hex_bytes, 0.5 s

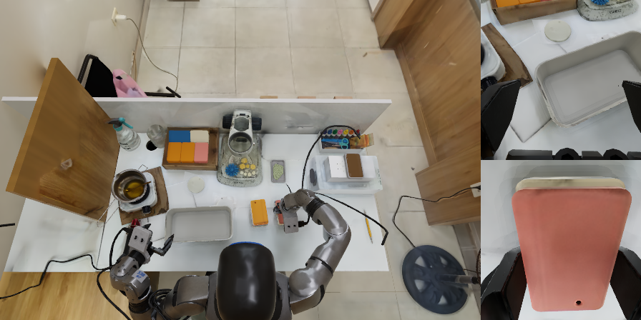R 179 1020 189, -1 100 -1, -99 -1 -12, 55. L -244 853 93, 35 60 72, 92 -8 -38, 82. Camera 1037, 1 93 37, 100 -1 0

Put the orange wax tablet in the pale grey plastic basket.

80880080D7ED8117F31FD800800800800800800000
